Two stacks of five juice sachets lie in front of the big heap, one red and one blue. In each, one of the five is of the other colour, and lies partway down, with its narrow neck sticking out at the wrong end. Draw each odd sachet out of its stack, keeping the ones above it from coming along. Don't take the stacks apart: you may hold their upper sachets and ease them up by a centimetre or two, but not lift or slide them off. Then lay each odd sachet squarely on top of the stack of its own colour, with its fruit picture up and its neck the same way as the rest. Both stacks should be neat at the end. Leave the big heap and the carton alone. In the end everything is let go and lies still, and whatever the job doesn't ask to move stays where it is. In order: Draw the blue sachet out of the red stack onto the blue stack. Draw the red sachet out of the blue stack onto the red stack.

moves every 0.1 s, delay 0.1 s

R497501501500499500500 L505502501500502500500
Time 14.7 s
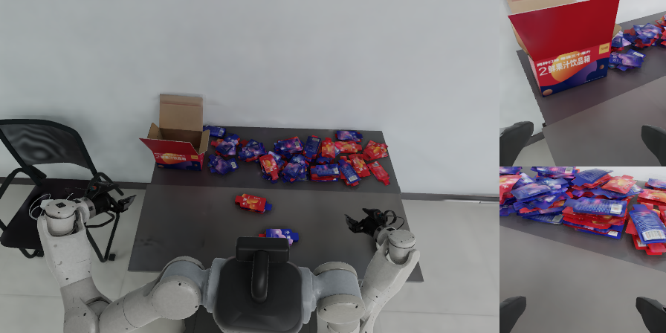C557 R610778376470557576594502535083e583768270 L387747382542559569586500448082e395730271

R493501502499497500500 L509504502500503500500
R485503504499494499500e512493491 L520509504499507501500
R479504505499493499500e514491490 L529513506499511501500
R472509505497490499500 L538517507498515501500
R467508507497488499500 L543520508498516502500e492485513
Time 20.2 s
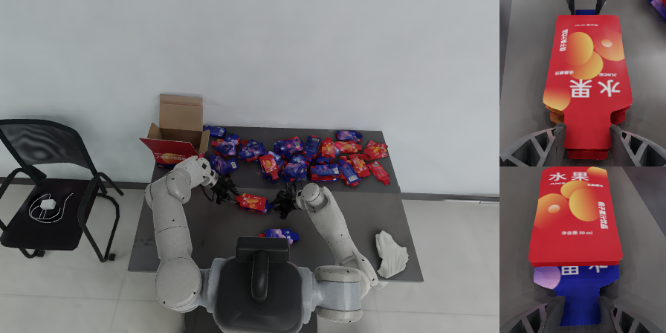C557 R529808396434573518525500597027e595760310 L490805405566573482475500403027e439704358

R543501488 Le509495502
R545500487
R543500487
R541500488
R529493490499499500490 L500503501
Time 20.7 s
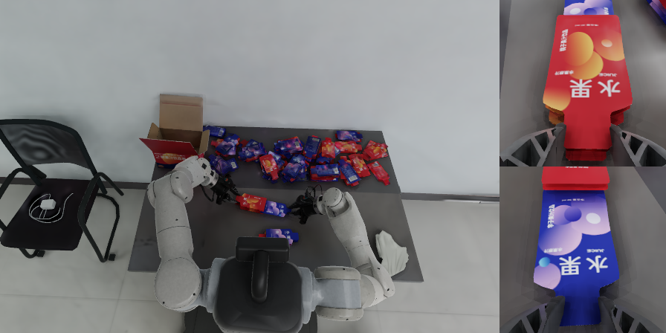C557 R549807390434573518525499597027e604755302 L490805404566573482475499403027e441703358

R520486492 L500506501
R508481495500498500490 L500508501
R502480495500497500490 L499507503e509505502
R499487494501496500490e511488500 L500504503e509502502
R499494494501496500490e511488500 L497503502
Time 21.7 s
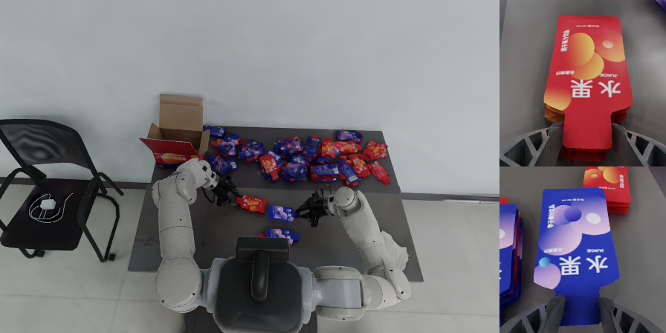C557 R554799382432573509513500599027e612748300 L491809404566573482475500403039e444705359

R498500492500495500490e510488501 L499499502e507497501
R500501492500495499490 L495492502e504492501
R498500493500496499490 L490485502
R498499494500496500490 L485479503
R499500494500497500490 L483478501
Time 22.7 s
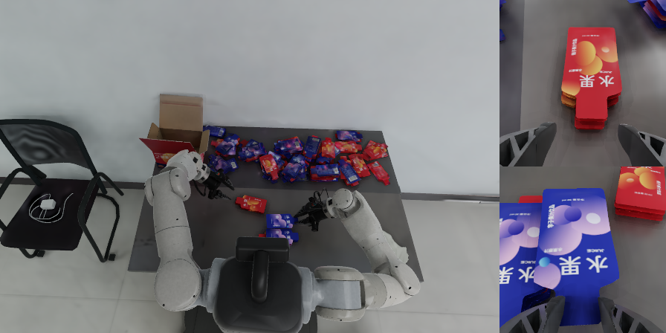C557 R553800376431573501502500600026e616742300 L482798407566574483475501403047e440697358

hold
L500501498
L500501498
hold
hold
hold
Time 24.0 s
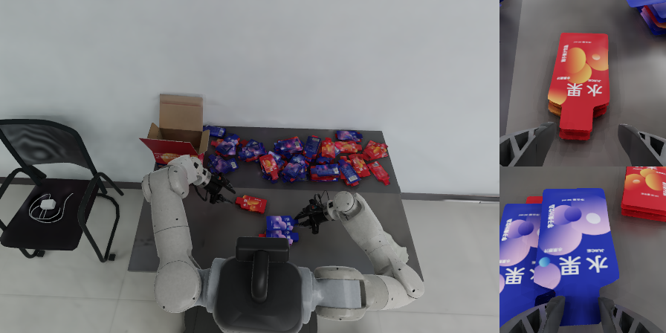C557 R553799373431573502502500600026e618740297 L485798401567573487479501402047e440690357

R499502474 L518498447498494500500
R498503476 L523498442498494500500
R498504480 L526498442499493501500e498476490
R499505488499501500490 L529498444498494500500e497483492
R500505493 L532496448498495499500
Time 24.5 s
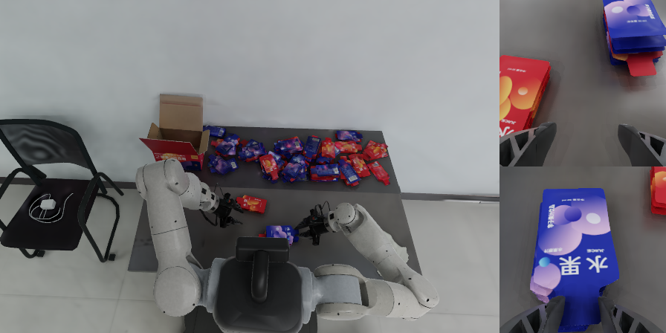C557 R552800362432573503503500600026e623734289 L496797376567574496493501400047e442675353

R501505497 L525498460499496500500
R501504499 L521498468499497499500
R501504500 L511499484
R500504500 L505499492e496501500
R500502500
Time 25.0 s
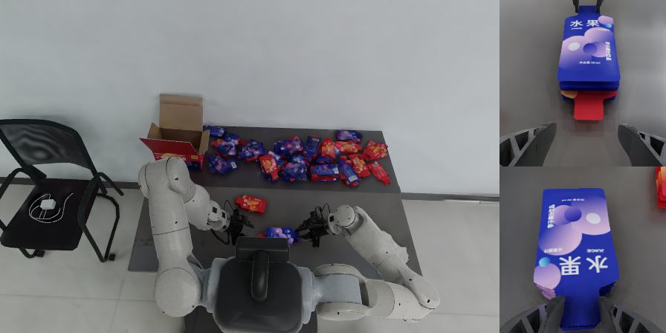C557 R553802361432573502504500600026e623734288 L507796361568573499499500400047e444672352

hold
hold
hold
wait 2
R500501500500500500523 L503504500
R500500500500500500523 L506508500
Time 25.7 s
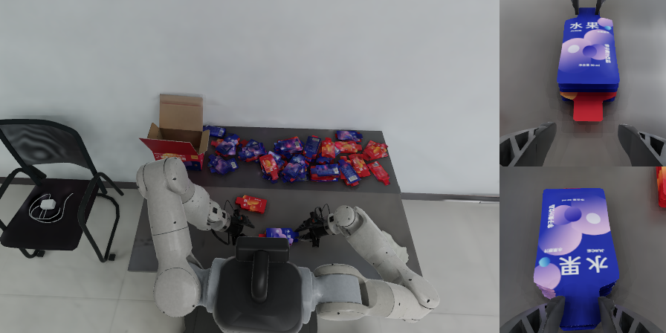C557 R553802361432573502504500600030e623734288 L507797360568573499499500400047e444673352

R500500500500500500515 L511514501
L515518504
R499505500500499500500 L516520504
R498510501 L516520505
R497511500500498501500 L513516505
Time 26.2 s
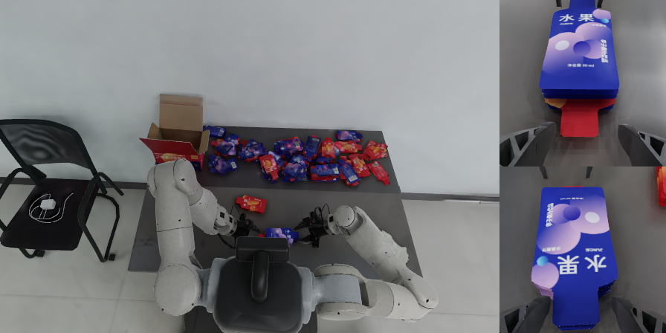C557 R552804361432573503503500600048e622735289 L514805359568573498498499400047e448681356

R498509500 L509511505
R499505500499499500468 L504505506501500501468
R499502499499499500468 L502501505501500501468
R500500499500500500481 L501499505501500500481
R500501499500500500490 L501499505501500499490
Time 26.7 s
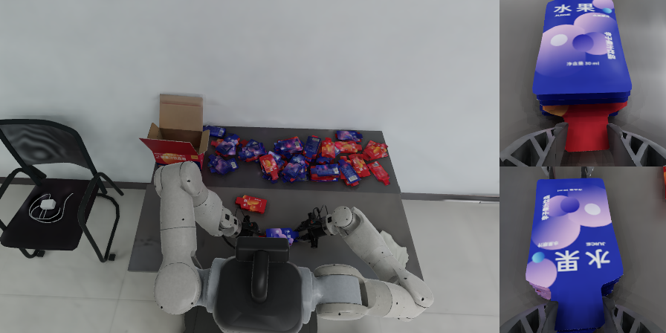C557 R552807362432573501502500600027e621738290 L517809359568573498498499400027e451685358

R500501499500500500490 L501499505501500500490
R500500499500500500490 L501499505501500500490
L500499505
L500500504
L500500503
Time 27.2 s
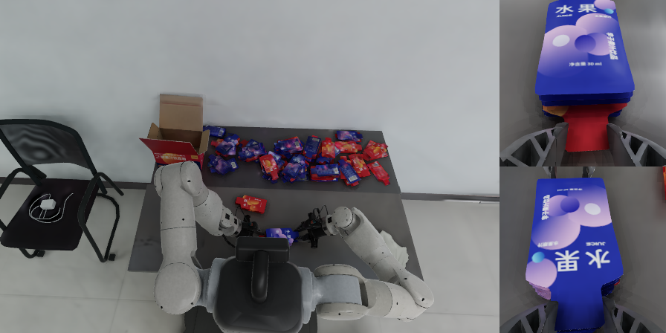C557 R552807361431573501502500600027e621738289 L517809360568573498498500400027e451685358

hold
hold
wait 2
R500498500 L500499500
R500496500
R500495501 L493499500
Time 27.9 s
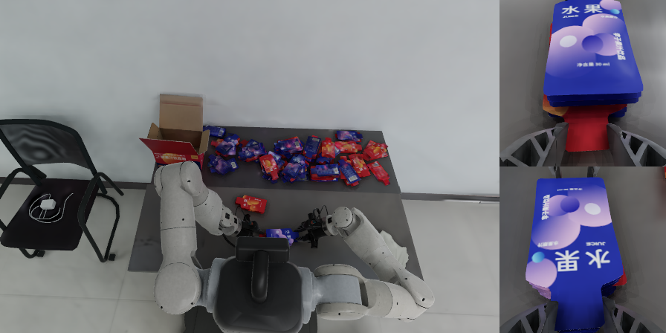C557 R552806361432573501502500600027e621737289 L517808361568573499498500400027e450685358

R500494501 L486499499
R500496501 L472500498
R500498501 L463500496
L456501496
L454500496
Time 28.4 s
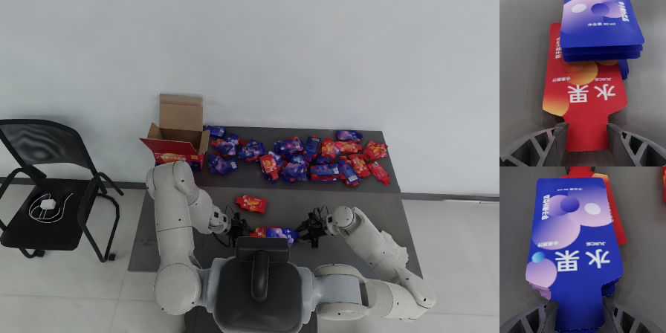C557 R552805361432573501502500600027e622737289 L505808362568573500498501400027e444683356

L456500496
L460500497e471499491
R500503501 L472494501e476494491
R500506501 L481488506
R500509500 L492484508500502500490
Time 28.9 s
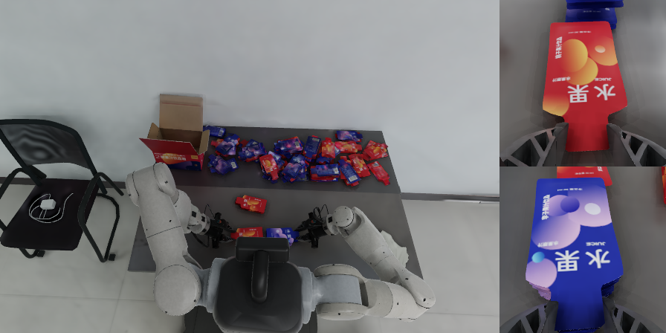C557 R552806361432573501502500600027e621737289 L486806362568573499498500400027e433681352

R500509500 L497485509499503500490
R500506501 L500491514500504500490
R499503501 L501497516501504500490
L501499517500504500490
L501500518500505500490
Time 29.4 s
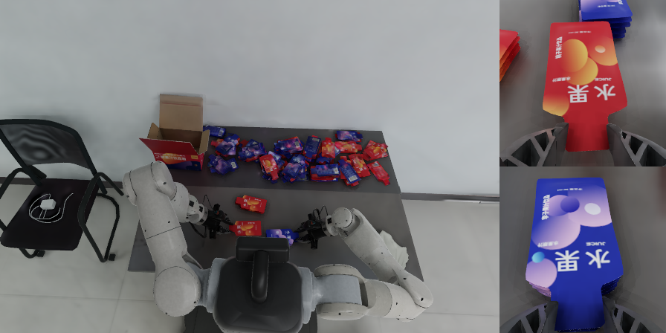C557 R552808361432573501502500600027e621738289 L484801368568573495493500400027e433677351

R500500501500500500522 L501500521500505500490
R500500501500500499522 L501501521500505500490e498510503
R500500500500500499514 L501501521501505500490e497511503
L501501521500505500490
R505492499 L501500520500504500490
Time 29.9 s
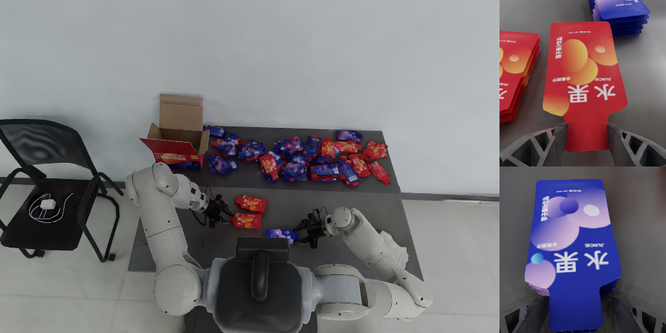C557 R552808361432573501502500600047e621738290 L484801379567573489484500401027e433682352

R509484499 L501500520501504500490
R519474500 L501500517500504500490
R525469499 L502500516500504500490
R527472499 L501501513500504501490
R525479498 L501501511500503501490
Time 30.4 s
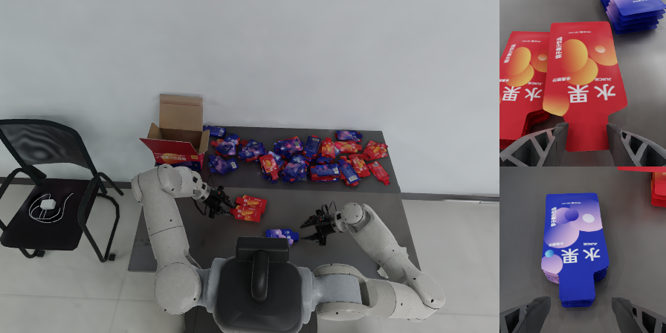C557 R559797361432573501502500600047e625730288 L484801388566573484477500403027e435687355

R519487498e504487496 L501500508
R515493499e502494497 L501500504
R507497500
R503499500
hold
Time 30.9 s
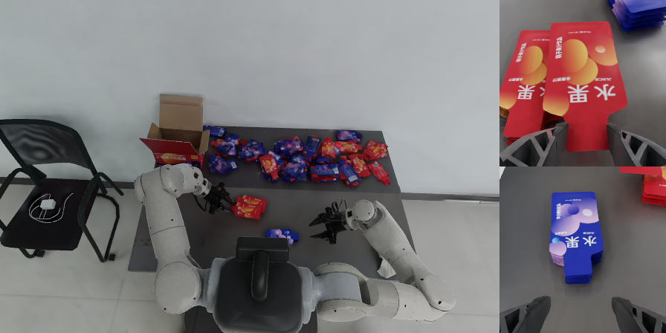C557 R567792361432573501502500600047e627724287 L484801391566573483475500403027e437689356

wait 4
L502500504500502500490
L504500508
L508500517501502499490
L509500521500503500490
L510502524501503500490
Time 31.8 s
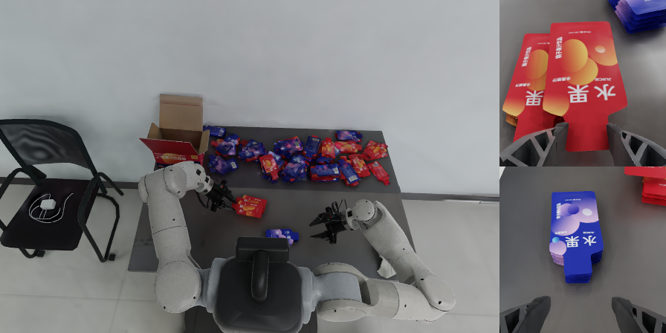C557 R567792361432573501502500600047e627723287 L487801395565573480472499404027e439693357

L510504526501503500490
L507506519
L505506516502502500490
L501505508
L501503504
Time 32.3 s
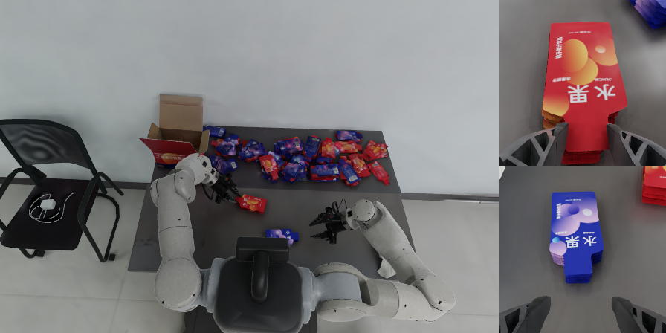C557 R567792361432573501502500600047e627723287 L491804404564573477467500406027e444703359

L500501502
hold
hold
hold
hold
L500500500500500500522
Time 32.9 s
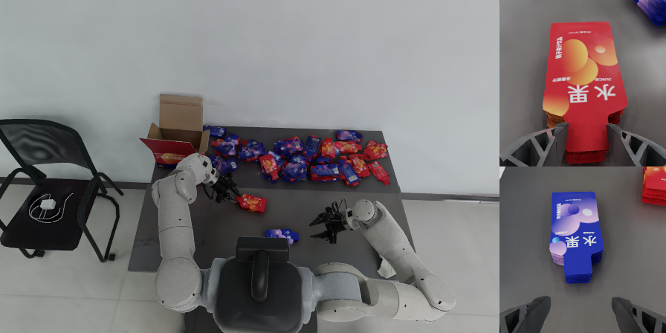C557 R567792361432573501502500600047e627723287 L491804404564573477467500406027e444704359

L500500500500500500522
L499499500500500500515
hold
L495491502
L491483503
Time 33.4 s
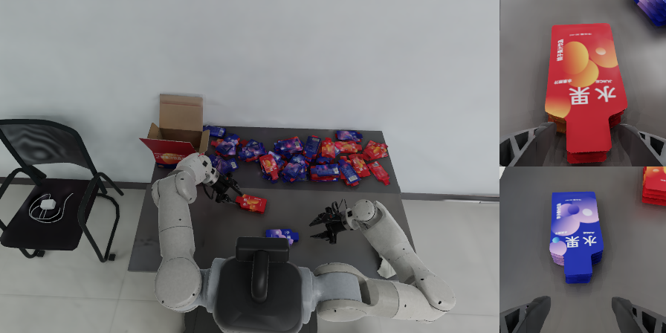C557 R567792361432573501502500600047e627723287 L490803405564573478467500406047e444703359

L484475505
L479471505
L477474508e491487497
L478479508
L480488507
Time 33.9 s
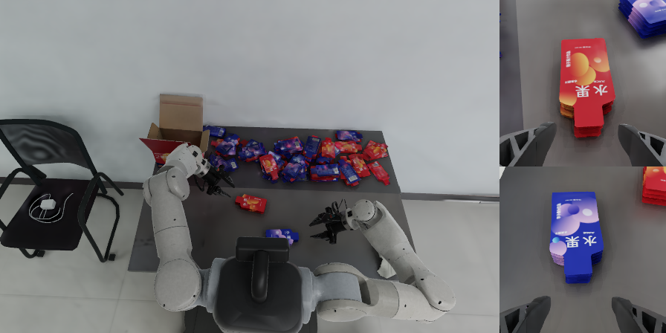C557 R567792361432573501502500600047e627723287 L481791407565573477466500406047e439697358

L486492507
L494497503
L498499502
hold
hold
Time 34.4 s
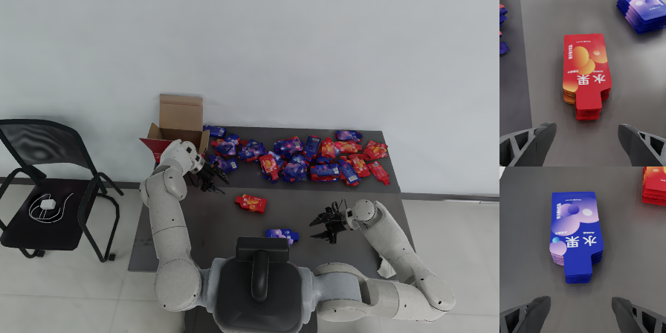C557 R567792361432573501502500600047e627723287 L476788409564573477467500406047e437697357

hold
hold
hold
hold
hold
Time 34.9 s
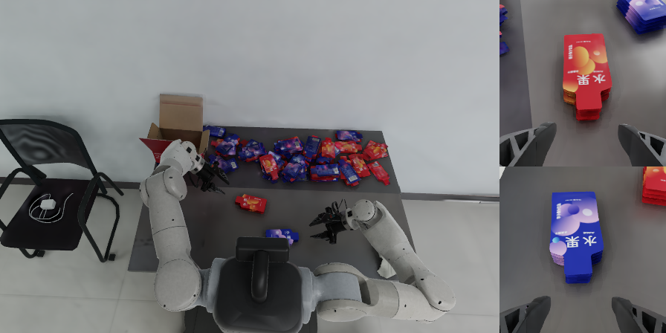C557 R567792361432573501502500600047e627723287 L476788409564573477467500406047e437697357

hold
hold
hold
hold
hold
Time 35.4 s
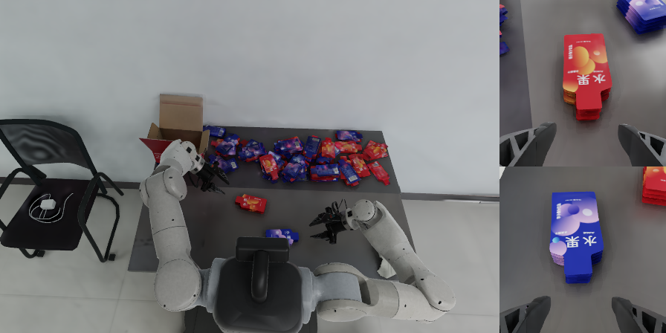C557 R567792361432573501502500600047e627723287 L476788409564573477467500406047e437697357

done
